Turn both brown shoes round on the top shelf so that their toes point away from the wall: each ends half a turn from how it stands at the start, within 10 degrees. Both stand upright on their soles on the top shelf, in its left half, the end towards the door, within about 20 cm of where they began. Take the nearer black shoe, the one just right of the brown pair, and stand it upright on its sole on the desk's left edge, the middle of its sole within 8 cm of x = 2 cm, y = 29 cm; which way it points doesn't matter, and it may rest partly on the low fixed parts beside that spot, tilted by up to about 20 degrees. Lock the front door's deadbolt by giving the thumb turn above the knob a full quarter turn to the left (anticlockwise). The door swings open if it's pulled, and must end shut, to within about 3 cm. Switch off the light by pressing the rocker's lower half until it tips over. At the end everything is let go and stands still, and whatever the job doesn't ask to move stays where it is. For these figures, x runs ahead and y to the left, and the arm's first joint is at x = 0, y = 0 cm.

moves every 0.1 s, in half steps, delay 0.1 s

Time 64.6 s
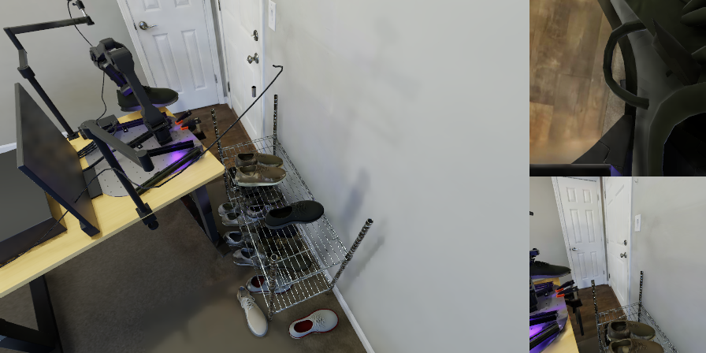C549 R325683555529594519552502415006

R503500486498504496494
R502502490
R502502496
R504504496
R502502498
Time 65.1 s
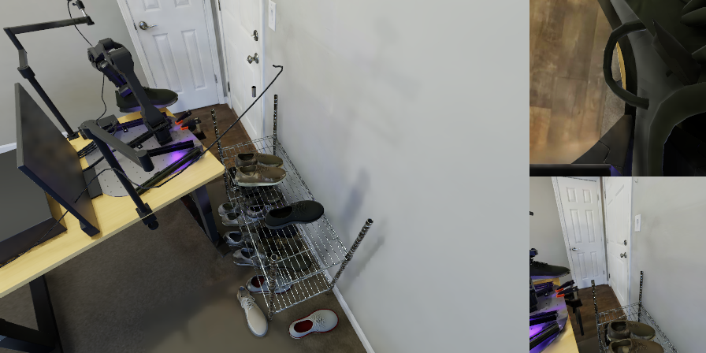C549 R325683554530594519551501414006

R502502498
hold
hold
hold
R500504498
R500506498
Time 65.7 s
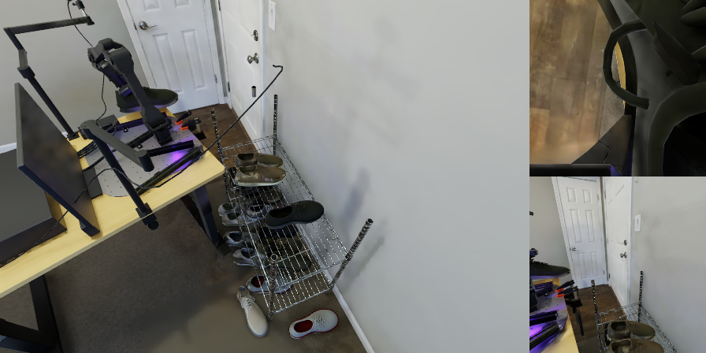C549 R326683553531593518551500414006

R500508498
R498508498
R498510498
R500510498
R500510498
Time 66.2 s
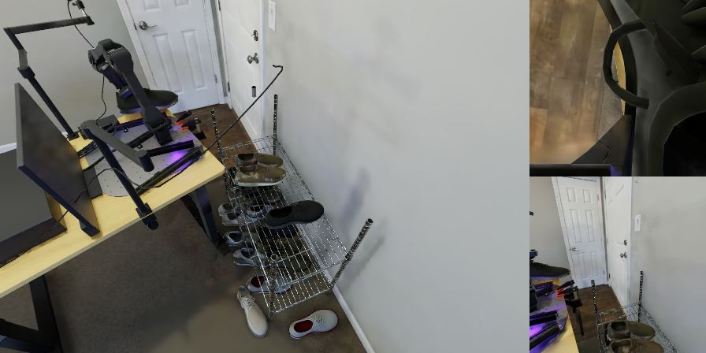C549 R325685553531593518551500414006

R498508498
R498508498
R498508498
R498506500
R498508500
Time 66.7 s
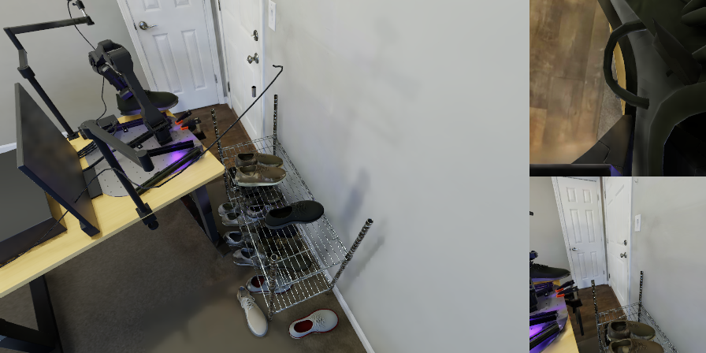C549 R325687552531593518551500414006

R498508500
R500510498
R498510498
R500506498
R500506500
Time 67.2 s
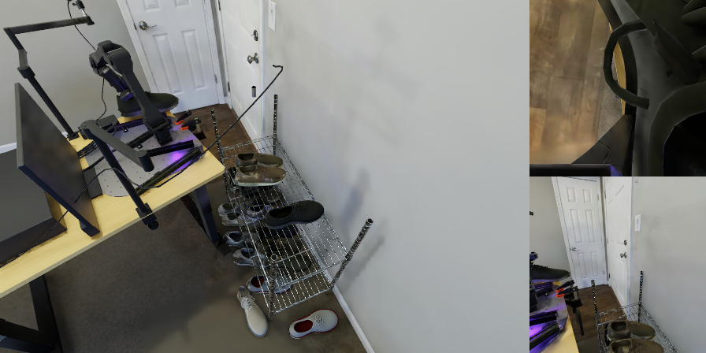C549 R325689552531593518551500414006

R498508500
R498510500
R498510498
R500506498
R500506500
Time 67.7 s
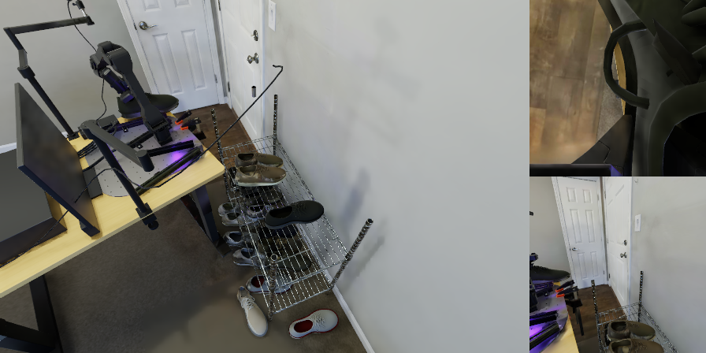C549 R325691552531593518551500414006

R500508500
R500510500
R502512498
R500500500
R500500500
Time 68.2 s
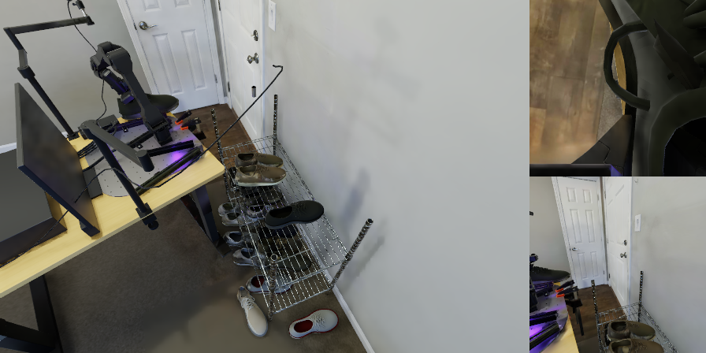C549 R324692552531593519551500414006

hold
hold
hold
R500500500502500500528
R500502500500500500528
R500500500500500500523
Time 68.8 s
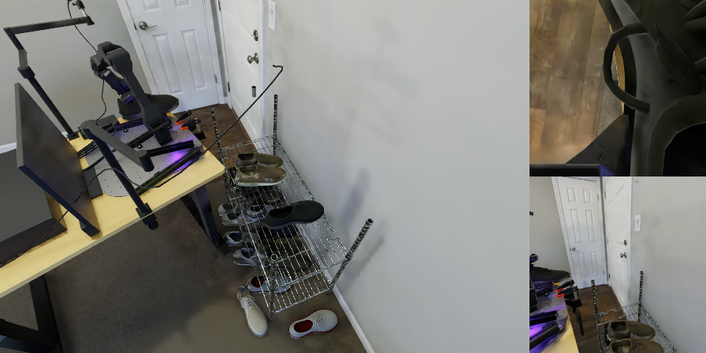C549 R325692552531593519551500414031

hold
hold
hold
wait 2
R498492498
R494484496
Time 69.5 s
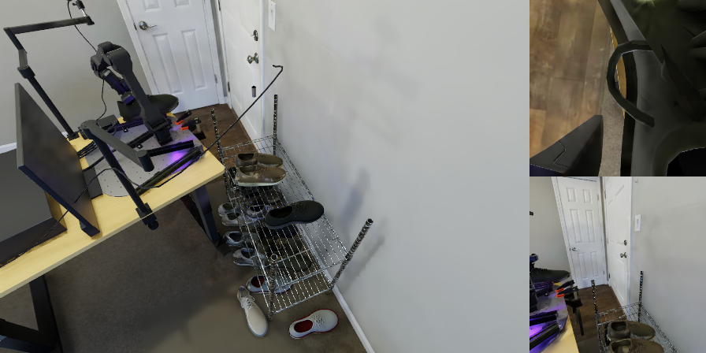C549 R325692552531593519551500414034

R486462493
R483446489
R480436491502502504500
R480434491
R482424501503508516500
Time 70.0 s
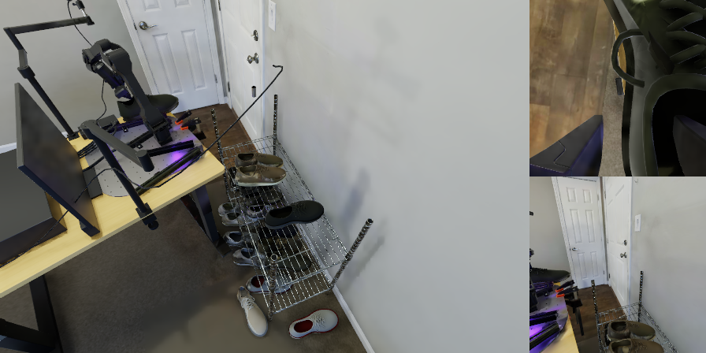C549 R320679550530594519550501414034

R488418509505514526500
R493418518504518534500
R497422518504518534500
R503420518506518534500
R503418518508518534500
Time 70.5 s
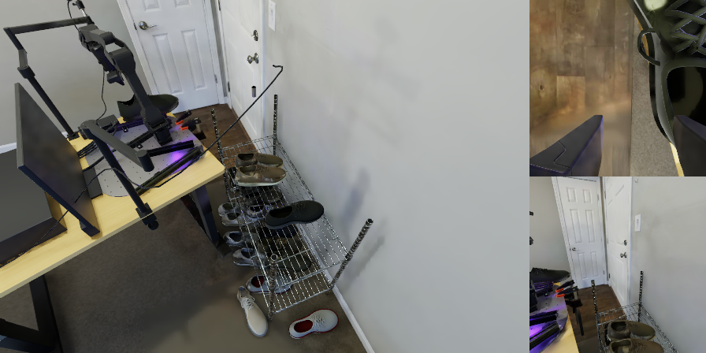C549 R319660554508598520535516408034

R507412514508516534500
R509410510508514534500
R514412505510512535500
R516414503510512533500
R512436501507508524500
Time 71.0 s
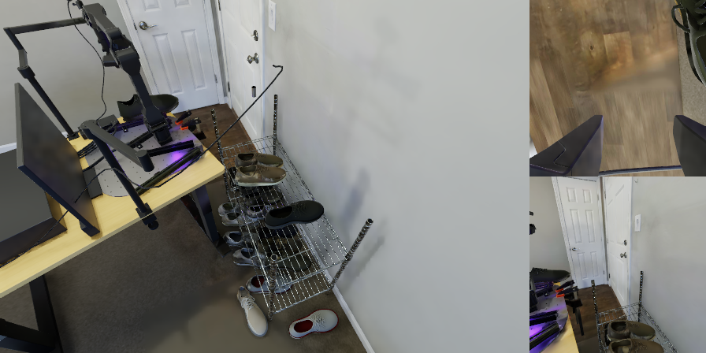C549 R321638557483594529517531407034

R508458498505506516500
R504482498502502506500
R502494500
hold
hold
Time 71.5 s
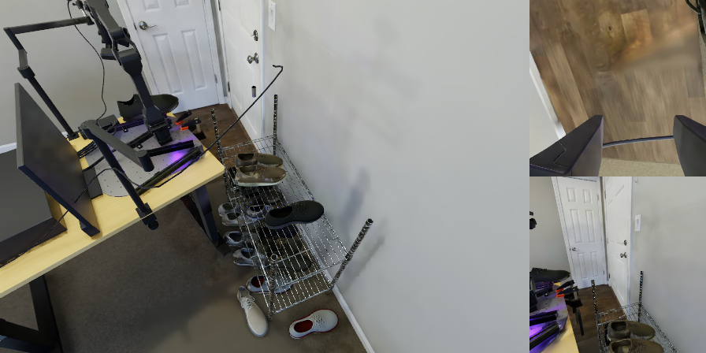C549 R323632557477592531512534407034

hold
R502500504502502502500
R509508514500508500500
R521514529498514500500
R534520546496524500500
R547528560494532500500
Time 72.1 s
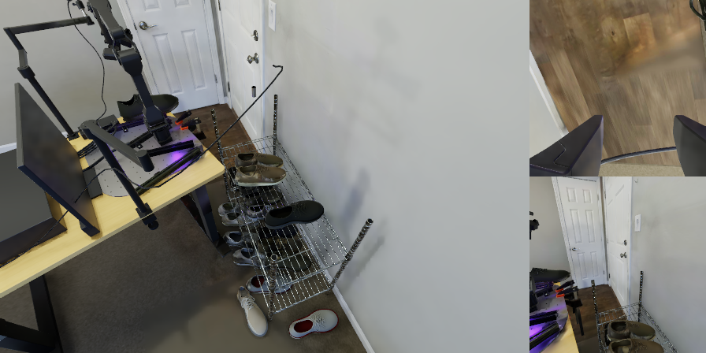C549 R326635562480593532503533406034

R562536571494538502500
R582544578494544502500
R600550583494550502500
R616558582492554502500
R636564579490560501500
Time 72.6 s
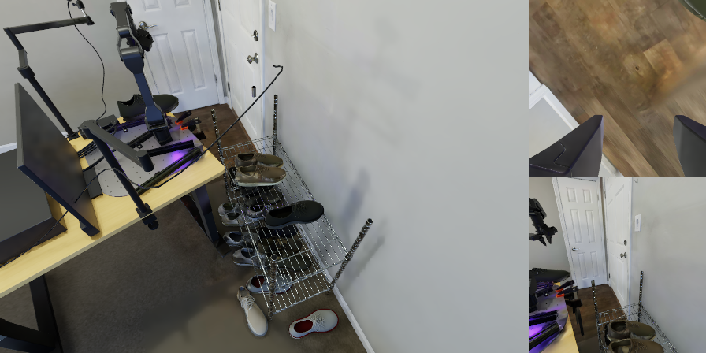C549 R348646581492594532466528410034

R657570570490564503500
R677574557492568504500
R692580540492572504500
R703586518492574504500
R713590495492578506500
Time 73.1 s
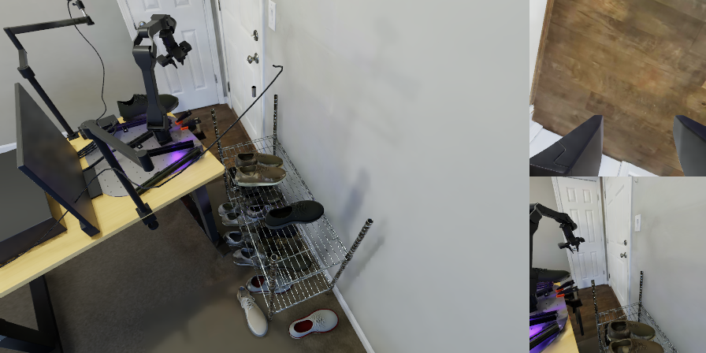C549 R394666593507597525420520444034

R718592467492578506500
R717594439492580508500
R711598412494580508500
R698598388494578506500
R683596365494578506500
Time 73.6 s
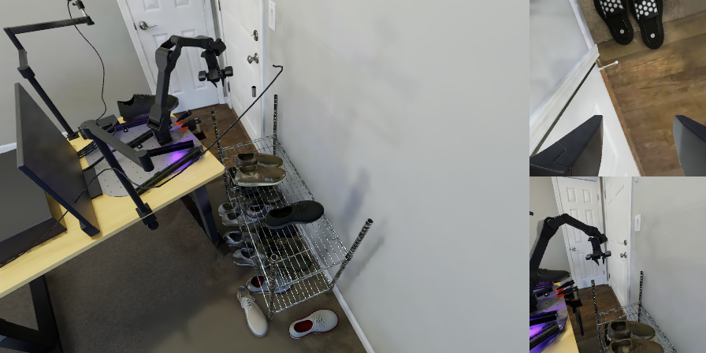C549 R447690575514598510401513508034

R662596346494578508500
R641594331496576508500
R617592322498574508500
R593590316498570506500
R569584319496566506500
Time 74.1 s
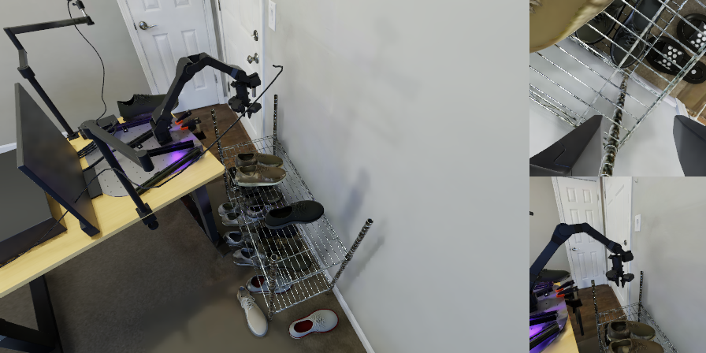C549 R479714532511599497426510566034

R547578326498564506500
R528572335498560506500
R512566344498554506500
R501558364498548506500
R492550381500542504500
